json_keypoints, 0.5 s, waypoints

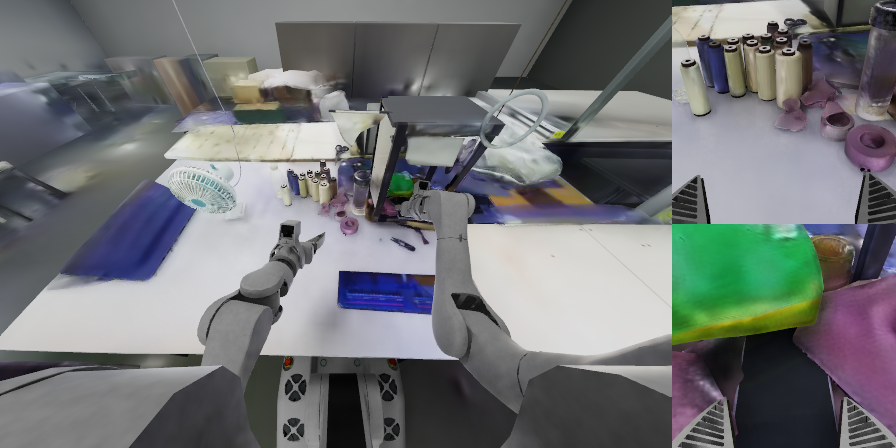R 665 -297 79, 69 -12 -71, -18 -98 0, 81. L 459 125 157, 84 -9 -53, -11 -99 0, 112. Base. Head 0 48. Camera 50 25 674, 66 0 -75, 0 -100 0
{"right": {"points": [582.5, -282.2, 164.1, 674.1, -247.4, 78.5, 656.4, -346.7, 78.5]}, "left": {"points": [358.3, 136.5, 221.1, 452.3, 59.8, 157.6, 466.6, 191.0, 157.4]}, "base": [0.0, 0.0, 0.000], "head": [0.000, 0.843]}

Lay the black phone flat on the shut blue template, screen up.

{"right": {"points": [575.0, -279.0, 171.4, 664.2, -264.0, 87.0, 653.6, -323.6, 86.9]}, "left": {"points": [358.2, 136.3, 221.0, 452.2, 59.7, 157.5, 466.5, 190.8, 157.3]}}
